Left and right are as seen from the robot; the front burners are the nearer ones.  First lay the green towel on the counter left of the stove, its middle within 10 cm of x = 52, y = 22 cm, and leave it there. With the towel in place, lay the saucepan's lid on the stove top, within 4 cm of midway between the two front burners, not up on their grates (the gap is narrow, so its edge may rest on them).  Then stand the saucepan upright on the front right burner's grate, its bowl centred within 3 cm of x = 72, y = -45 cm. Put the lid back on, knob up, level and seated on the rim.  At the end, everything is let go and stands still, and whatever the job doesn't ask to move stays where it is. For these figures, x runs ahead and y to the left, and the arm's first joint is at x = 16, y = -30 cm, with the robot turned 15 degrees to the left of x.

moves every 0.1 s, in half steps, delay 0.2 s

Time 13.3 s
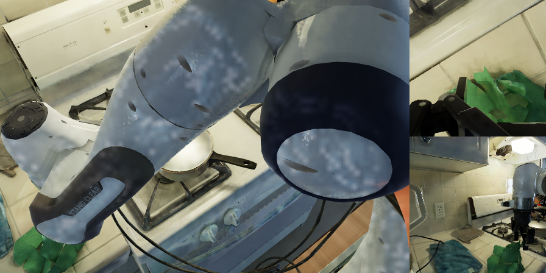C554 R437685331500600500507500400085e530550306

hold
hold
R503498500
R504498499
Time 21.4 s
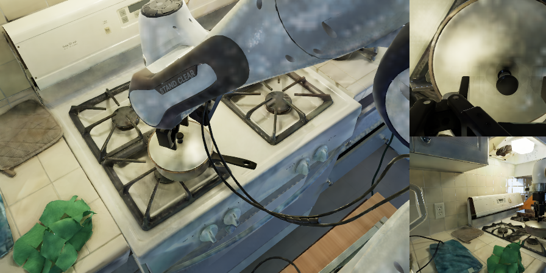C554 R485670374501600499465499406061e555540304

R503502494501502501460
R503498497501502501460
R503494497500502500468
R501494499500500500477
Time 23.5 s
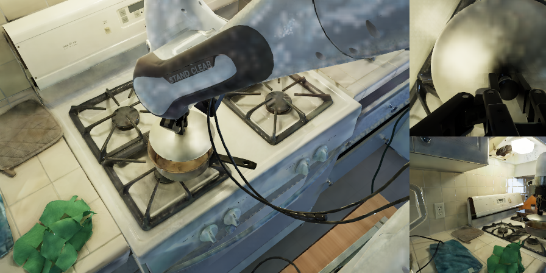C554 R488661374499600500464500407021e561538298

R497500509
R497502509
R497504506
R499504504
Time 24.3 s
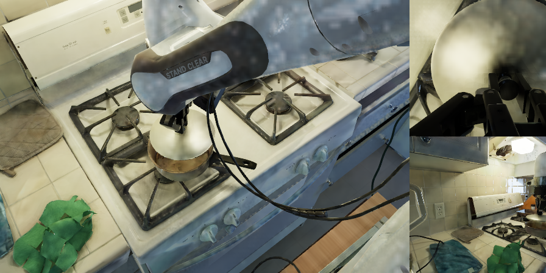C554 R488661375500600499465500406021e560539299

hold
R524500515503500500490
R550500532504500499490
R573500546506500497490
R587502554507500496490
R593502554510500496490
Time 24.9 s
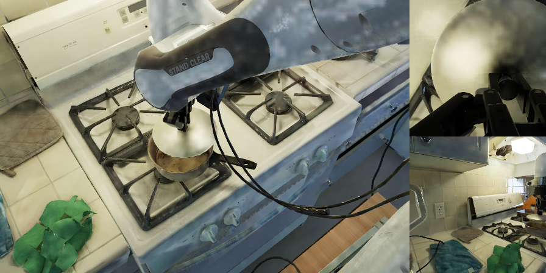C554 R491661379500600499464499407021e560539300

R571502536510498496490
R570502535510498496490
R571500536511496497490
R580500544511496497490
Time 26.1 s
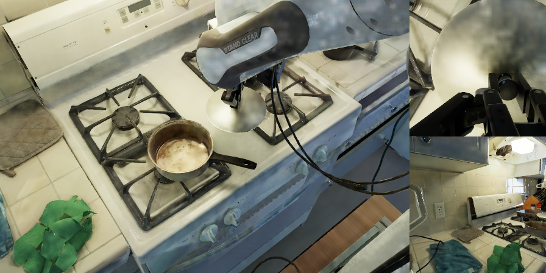C554 R521668398505600506464508407021e563539305

R499570499508500497490
R497558500508500497490
R496550499510502498490
R496536499508502500490
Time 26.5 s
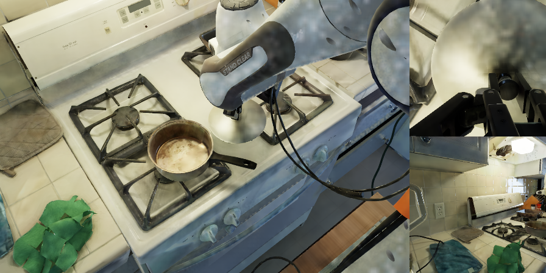C554 R522680398507600507466509406021e559541311

R496532496508502500490
R494528494507502501490
R493526493507502501490
R493526493507502501490
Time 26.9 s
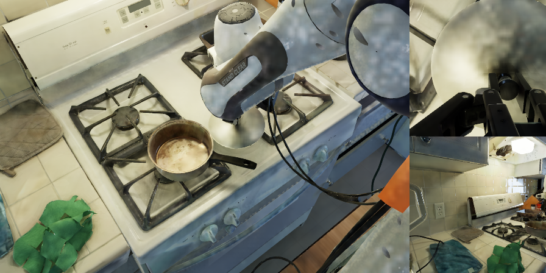C554 R522685398507599508467510406021e556543314

R493520493507502501490
R493520493507502501490
R491520492507502501490
R491516492506502500490
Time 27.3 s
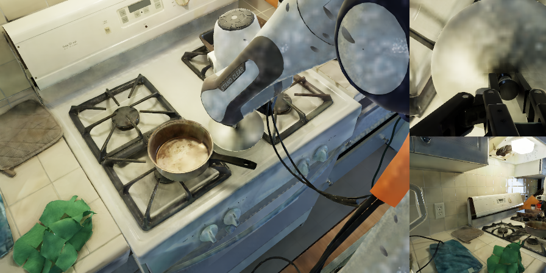C554 R521687398507599508466510406021e555544316

R491514492506502500490
R491514492
R491514492
R493514490
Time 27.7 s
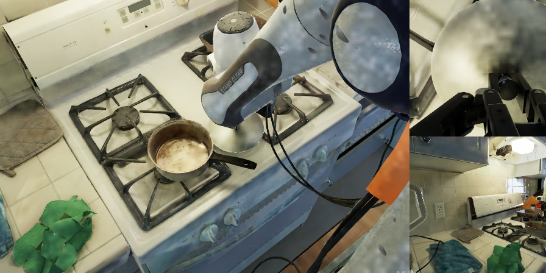C554 R521688398507599509466511406021e555544316

R493512490
R493512490
R493512490
R493512490
R493512490
R494510489
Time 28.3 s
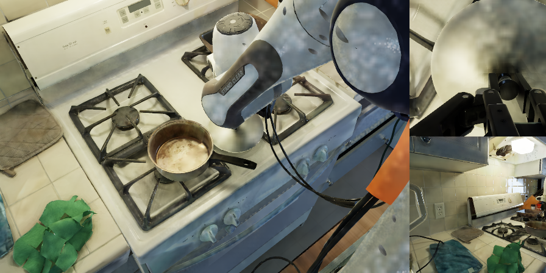C554 R521689398507599510466512407021e555544316

R497508492
R501506493
R501504496
R503504497
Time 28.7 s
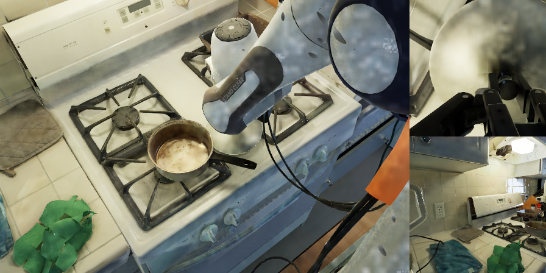C554 R520690398507599512466513407022e554544317

R503504497
R503504497
R503504497
R503504497
R503504497
R503504497
R503504497
R503504497
R503504497500500500523
R503504497500500500523
R503504497500500500523
R499496504501498501515
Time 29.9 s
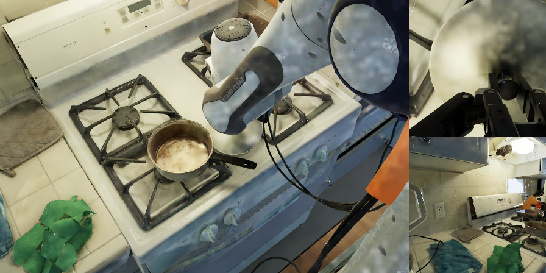C554 R521691397507599511465513407029e554544317

R499492510501498501506
R497490511
R497490511
R497490511
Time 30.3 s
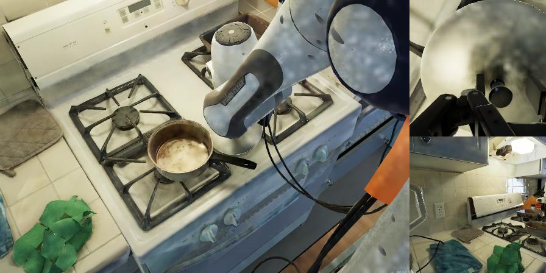C554 R521691396507599510465512407044e554545317

R497490511
R499490510
R499490510
R500492508
R501470504
R501446501496498501500
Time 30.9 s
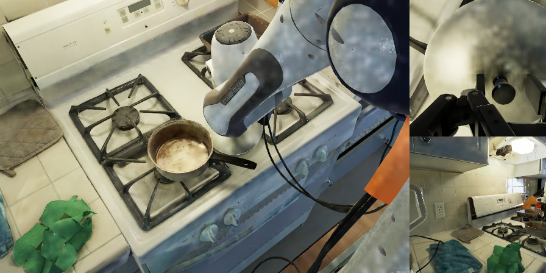C554 R520691397507599511466513407044e554544316

R500410492494500503500
R500380480490500504500
R492378442489500506530
R486388408487498507530
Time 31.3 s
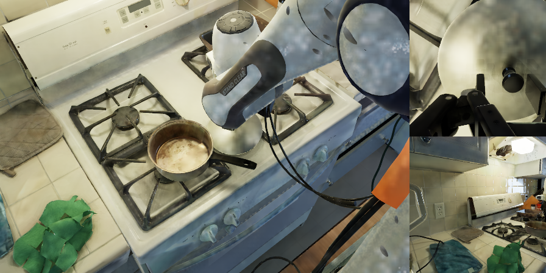C554 R520682399506599511466512407044e558542312

R483422383489498506527
R486454369487498504518
R487478370487500504508
R490488378490502504500
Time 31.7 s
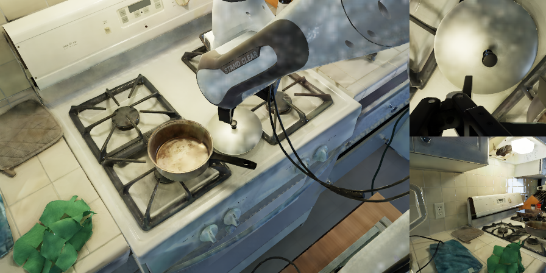C554 R517668390503600507467508406074e565538300

R490492393490504504500
R490492404493504504500
R490490415493506504500
R493490429494506503500
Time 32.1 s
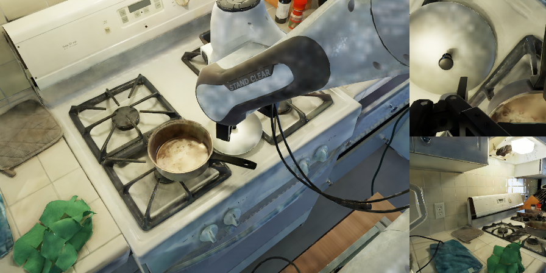C554 R516667377502600504469504405074e570537292

R495492436494506503500
R496492443493506501500
R495494448494506500500
R495494451494506500500
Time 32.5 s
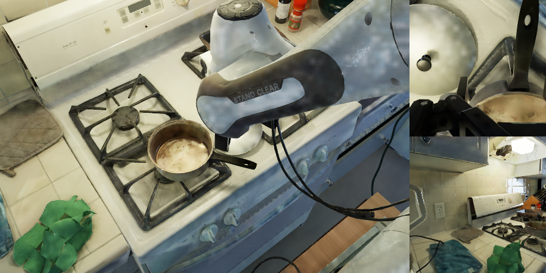C554 R515667370501600503470503405074e572537288

R494494452496506501500
R495494453496506501500
R497494455496508501500
R497496460496508501500
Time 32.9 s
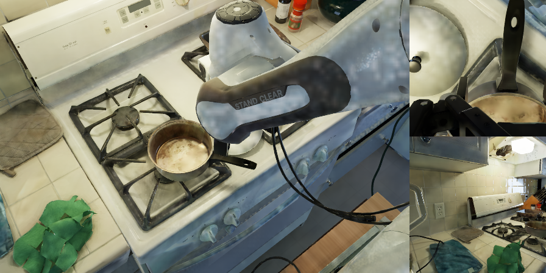C554 R514666367501600502470502405074e574537286

R497496466496506501500
R498496470496506501500
R498496473494506500500
R498498473494506500500
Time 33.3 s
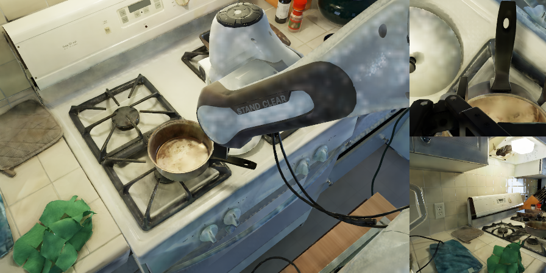C554 R514666366500600502470502405074e575537284

R498498473494506500500
R498496479497506500500
R500496486
R500498492
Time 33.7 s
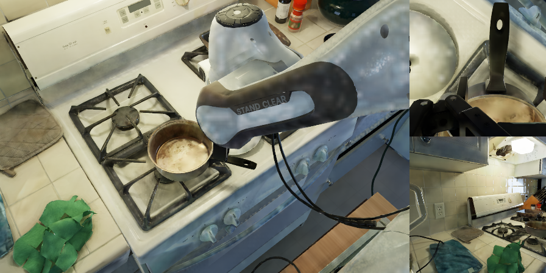C554 R514666363500600500468500405074e575537284

hold
hold
hold
hold
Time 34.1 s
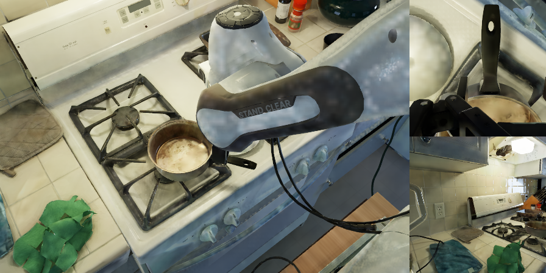C554 R514665362500600500467500406074e576537283

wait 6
R494524511504496516500
R490544519509492528500
R489568523509490531500
R493582518509490525500
R493578516507492515500
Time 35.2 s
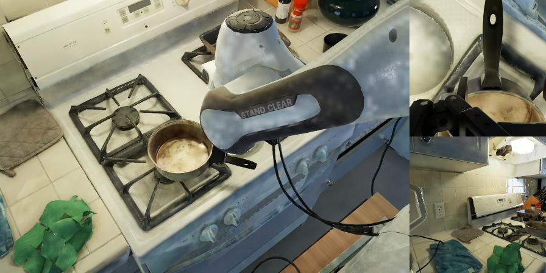C554 R512669364490599502467499406074e576537285

R490570513507492507500
R490552513506492503500
R493540513506494500500
R496526513503494500500
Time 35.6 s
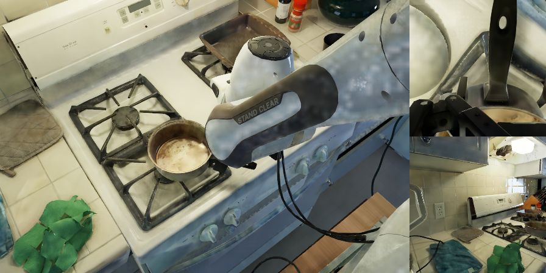C554 R511679364484599503468498405074e572537292

R497518514504494501500
R497508517504494501500
R497504517506494500500
R497502517506494500500
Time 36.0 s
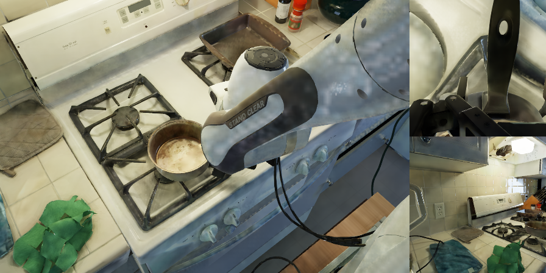C554 R511682364484599503468498405074e569537295

R497502517506494500500
R497502517504494501460
R499502513503496500460
R499502510503498500460
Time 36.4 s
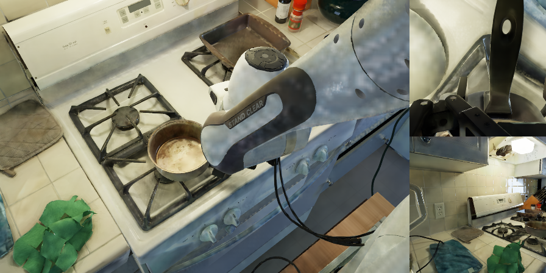C554 R511682365483599504470499405071e568537296

R497502506500498500460
R499502501500498500460
R500500500500500500460
R499500499500500500468
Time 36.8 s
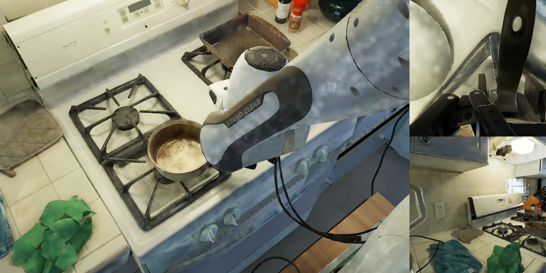C554 R511683366484599505471500404032e567537296

R500498497500500500477
R500498497500502500480
R501498499500502500480
R501498499500502500480
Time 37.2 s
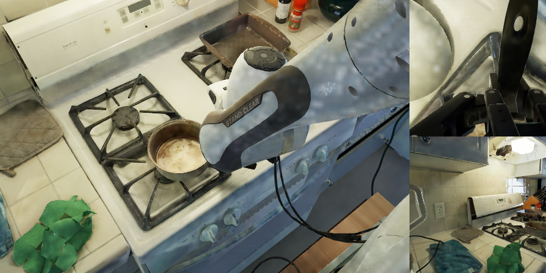C554 R511683366484599505471500404019e567538297

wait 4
R501494499
R501490499
R501488499
R501484499
R501472499
R501462499
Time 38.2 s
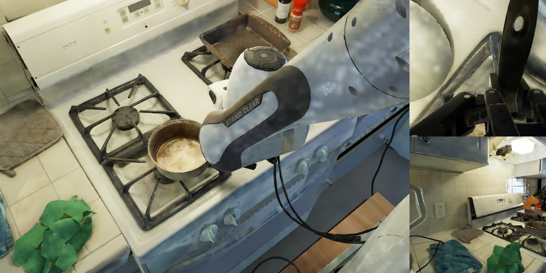C554 R511683366484599505470500405019e568537296

R504432501
R509404506
R516392513
R523392517
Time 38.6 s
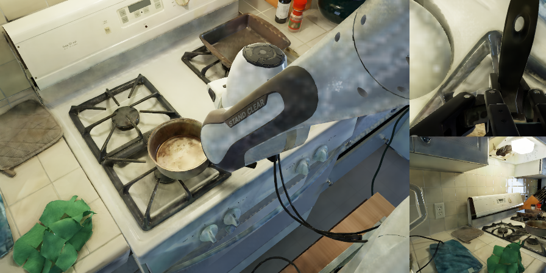C554 R511679366484599504470499404019e571537293

R521420512
R517448505
R510470501
R508484500
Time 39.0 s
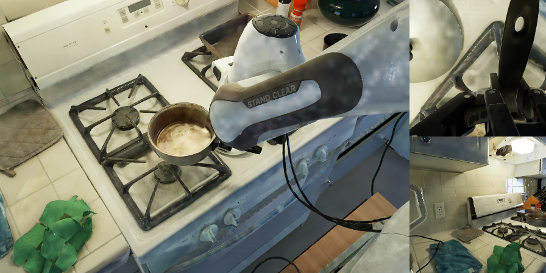C554 R513667368482598505470499405019e578537286

R508488500
R507488501
R504488501
R501488501
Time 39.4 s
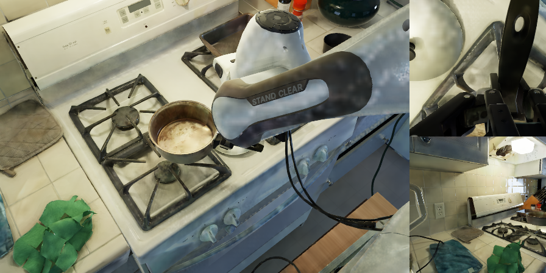C554 R513667368483598505470499404019e579537284

R500490503
R499494501
hold
hold
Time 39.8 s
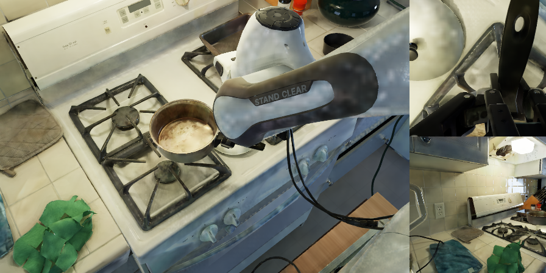C554 R514665368484599505470500404019e580537283

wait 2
R524500518
R548500533
R571498547
R584498557
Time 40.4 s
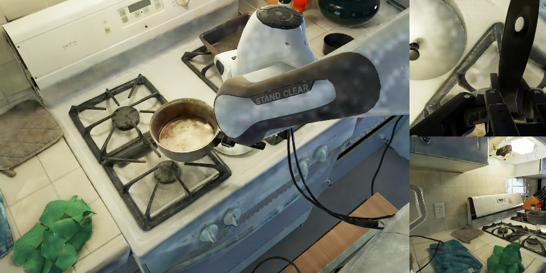C554 R515665369484599505469500405019e580537283

R586496558499494501490
R561498543499492501490
R559500543500492500490
R561502546500492500490
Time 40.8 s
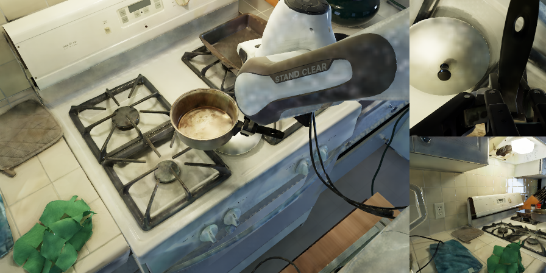C554 R528664377484599505468500405019e582538283

R573506554500492500490
R561508546500492500490
R564510549500492500490
R564510552499492499490
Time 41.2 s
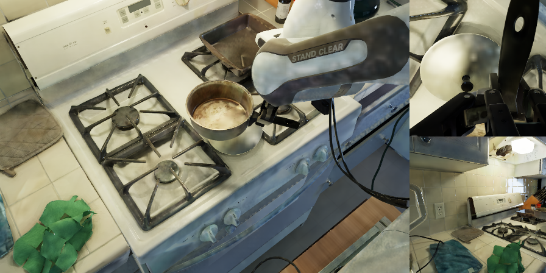C554 R537663383483598506469500405019e582538284

R571512559499492499490
R557512550499494499490
R559514554
R560516556499494501490
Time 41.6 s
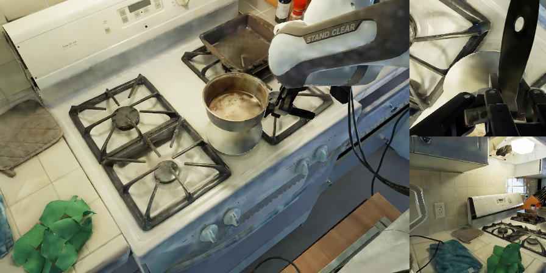C554 R547663390484598506470500405019e582538288

R566518564499494501490
R552516553
R553520557
R554522562
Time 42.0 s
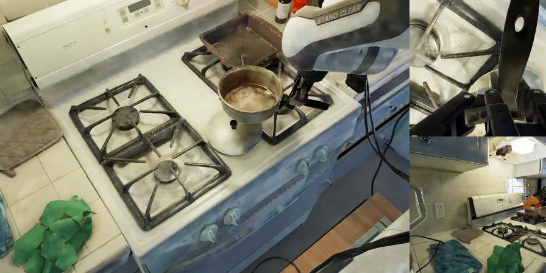C554 R556664397484599506470501405019e580538293

R562524569499494501490
R552522559
R554524562
R557526564
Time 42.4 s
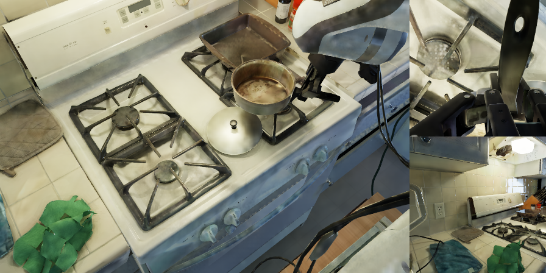C554 R565665404484599505470500404019e576538300

R564528571
R552524559
R549538556
R542548552
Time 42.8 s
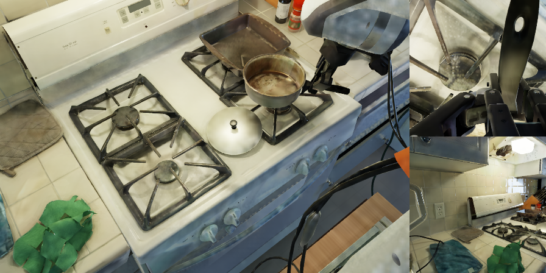C554 R573667412484599505471500404019e572540308

R532544542
R526552536
R516552530
R510550524
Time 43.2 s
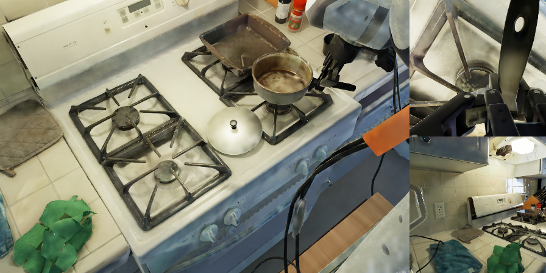C554 R578671417484599504471499404019e568543316

R506546520
R504542518504496501490
R504538518504496501490
R506534517506496500490
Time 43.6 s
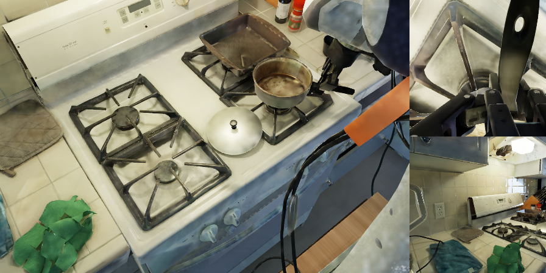C554 R578677418484599502471498404019e565545322

R509528517506496500490
R507526515506496500490
R507528515506498500490
R507524515507498499490
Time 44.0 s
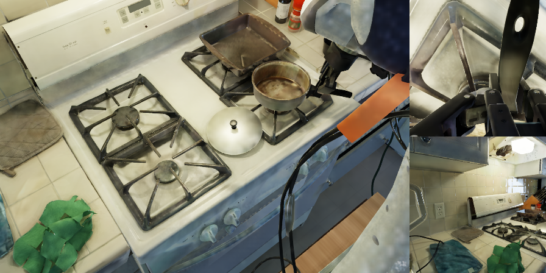C554 R578680418483599502472497404019e564546324

R507524515507498499490
R507522515507498499490
R507520513506498500490
R507518513506498500490
